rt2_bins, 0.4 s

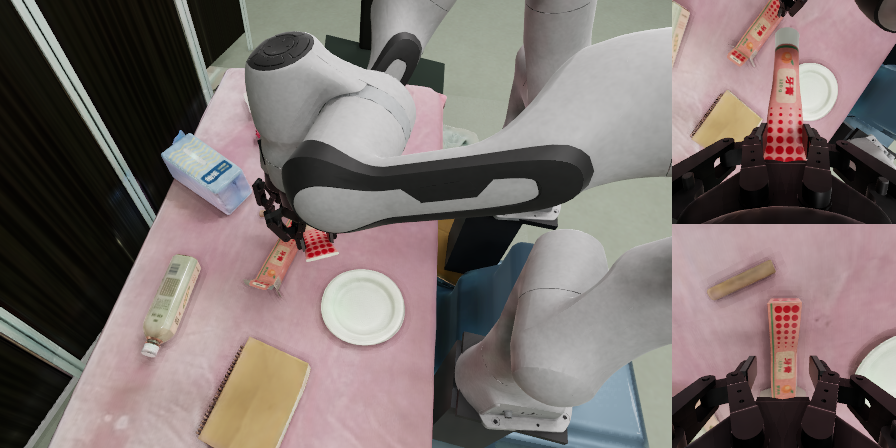R 489 45 111, 2 17 -98, -99 12 0, 54. L 364 204 322, -8 0 -100, -84 -53 6, 36. Camera 241 564 902, 14 -56 -82, -97 -25 0

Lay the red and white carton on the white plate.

0 126 131 110 128 128 128 93 128 128 128 128 128 128 199
